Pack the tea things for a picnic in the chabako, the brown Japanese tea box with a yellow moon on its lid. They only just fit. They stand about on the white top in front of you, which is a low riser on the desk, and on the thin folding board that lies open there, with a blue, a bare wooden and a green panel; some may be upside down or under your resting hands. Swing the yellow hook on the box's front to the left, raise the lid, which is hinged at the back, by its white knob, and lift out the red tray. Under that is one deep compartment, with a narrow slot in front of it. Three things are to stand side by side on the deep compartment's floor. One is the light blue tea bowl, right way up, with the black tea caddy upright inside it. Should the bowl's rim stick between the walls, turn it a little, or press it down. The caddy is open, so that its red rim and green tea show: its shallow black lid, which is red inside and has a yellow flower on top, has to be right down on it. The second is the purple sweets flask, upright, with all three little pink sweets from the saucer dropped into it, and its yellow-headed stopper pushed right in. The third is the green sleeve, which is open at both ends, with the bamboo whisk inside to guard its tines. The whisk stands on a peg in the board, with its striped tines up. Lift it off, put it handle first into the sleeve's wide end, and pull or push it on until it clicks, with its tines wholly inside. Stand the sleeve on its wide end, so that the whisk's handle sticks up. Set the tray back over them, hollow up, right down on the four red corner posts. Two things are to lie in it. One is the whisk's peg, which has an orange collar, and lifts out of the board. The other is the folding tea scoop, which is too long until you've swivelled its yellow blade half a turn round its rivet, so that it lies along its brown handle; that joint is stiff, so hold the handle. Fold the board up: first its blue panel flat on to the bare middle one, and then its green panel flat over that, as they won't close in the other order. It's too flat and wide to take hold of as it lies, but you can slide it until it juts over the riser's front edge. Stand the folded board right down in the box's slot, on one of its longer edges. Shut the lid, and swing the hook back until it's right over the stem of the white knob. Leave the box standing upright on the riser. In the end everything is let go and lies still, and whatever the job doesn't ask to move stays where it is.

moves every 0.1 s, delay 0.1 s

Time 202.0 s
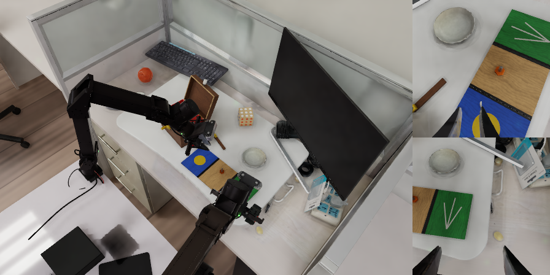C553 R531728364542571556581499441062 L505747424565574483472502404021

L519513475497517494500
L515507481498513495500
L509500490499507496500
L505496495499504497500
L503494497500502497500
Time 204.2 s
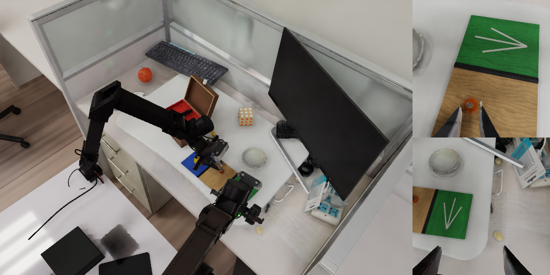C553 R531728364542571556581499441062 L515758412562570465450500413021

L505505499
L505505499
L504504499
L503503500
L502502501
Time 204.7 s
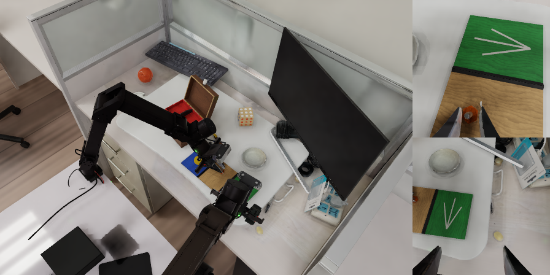C553 R531728364542571556581499441062 L517760411562570464450500413021

L501501501
L501500502500499500478
L501500502500499500478
L500501502500499500492
L500501501500499500495
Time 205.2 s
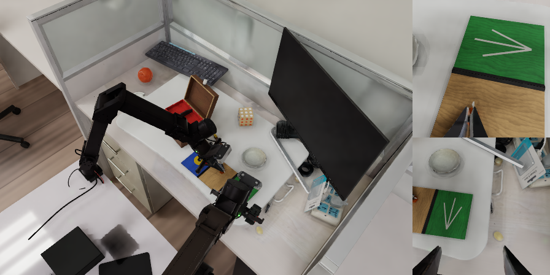C553 R531728364542571556581499441062 L517760410562570464450500413006

L500501501500499500495
L500501501500499500495
hold
hold
hold
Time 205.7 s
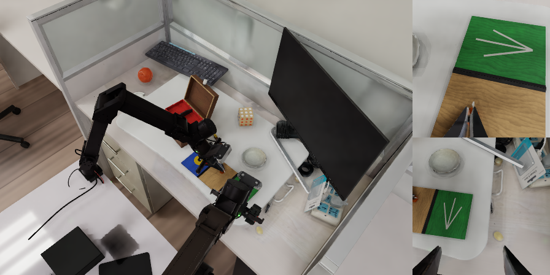C553 R531728364542571556581499441062 L517760411563570465451500413006

hold
L500497501
L499493500
L499488500
L499483500
L495476506506501503495
L489473511512502506495
L479475520522504511495
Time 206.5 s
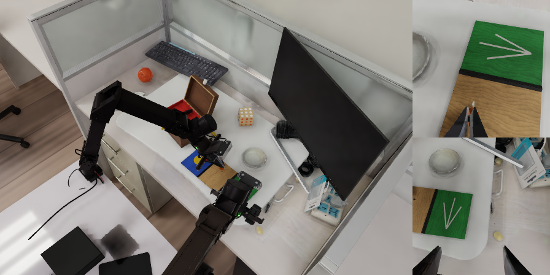C553 R531728364542571556581499441062 L517754413561573469452503412006

L471480526529507515495
L467483529532509519495
L467484529532511520495
L467484528530513521495
L466487528529515524495
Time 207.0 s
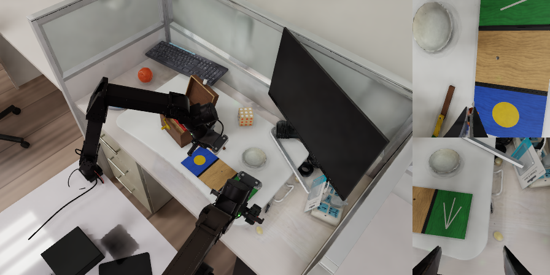C553 R531728364542571556581499441062 L506742426541591501439528426006

L467487528527516525495
L467486528526517525495
L468485528525517526495
L469483527525518527495
L469483526524519528495
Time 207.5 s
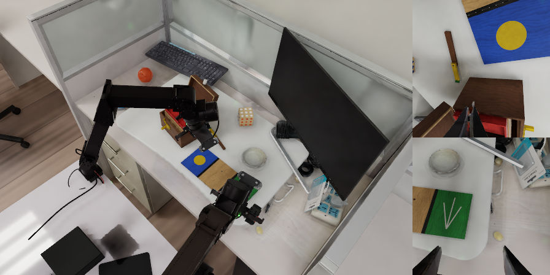C553 R531728364542571556581499441062 L494735439512593534414527456006

L469483526523519529495
L473494531519516525495
L477505534515514522495
L486510528508509513495
L493508521504504505495
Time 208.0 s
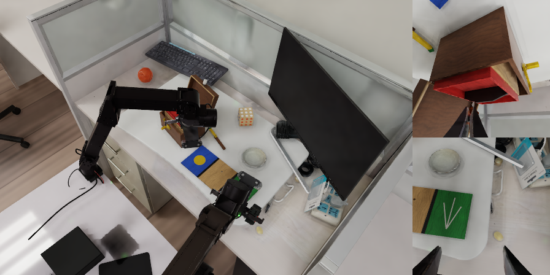C553 R531728364542571556581499441062 L484734452491580559401501484006

L497503510502502502495
L498500502
L497497500
L496497500
L496497500
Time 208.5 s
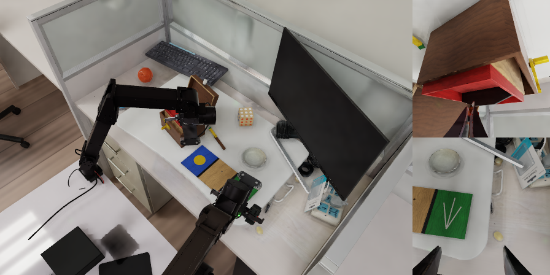C553 R531728364542571556581499441062 L483736456491579561401500485006

L496497500
L497498500
L498498500
L498499500
hold
hold
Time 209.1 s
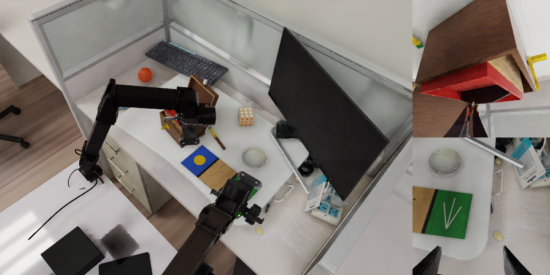C553 R531728364542571556581499441063 L483735456491578562401499486006

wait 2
L500506501
L499510502
L500509502
L502507502
L502507501
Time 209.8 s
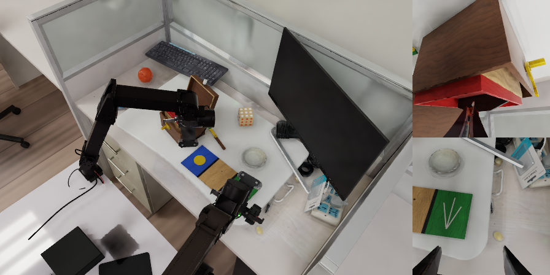C553 R531728364542571556581499441063 L482738456490578562401498487005

L501508501
L501507501
L502506502
L502506502
L501504501
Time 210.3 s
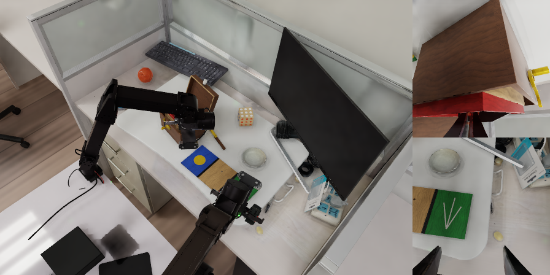C553 R531728364542571556581499441063 L482741456490578562401498487005

L501502501
L501500501500500499514
L501500501500500499514
L501500501500500499510
hold
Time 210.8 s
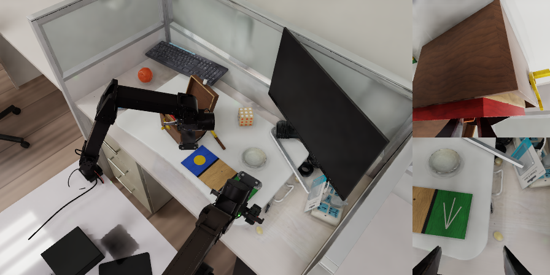C553 R531728364542571556581499441063 L482742456491578562401498487017

hold
hold
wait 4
L500492500
L500483500
L505477497495497491506
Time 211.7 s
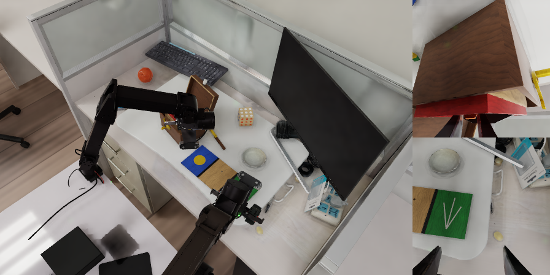C553 R531728364542571556581499441063 L483740456492578562401500487018

L509477494490495484506
L515483490484493476500
L521490488482493471500
L524494487481494468500
L526493487481495467500
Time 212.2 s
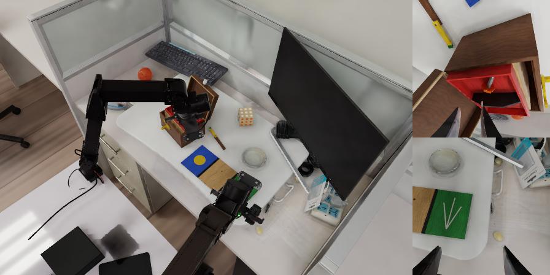C553 R531728364542571556581499441063 L487732453513587547406527477023

L530492486480498466500
L533492484480500466500
L541506480481498476500
L548518477482496486500
L544538477488494507500
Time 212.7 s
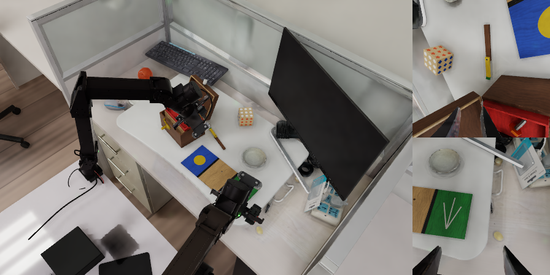C553 R531728364542571556581499441063 L500732448549584525427555460023

L537547478494494523500
L524547482499494528500
L514544486502495527500
L507530491503496520500
L502521492502498514500
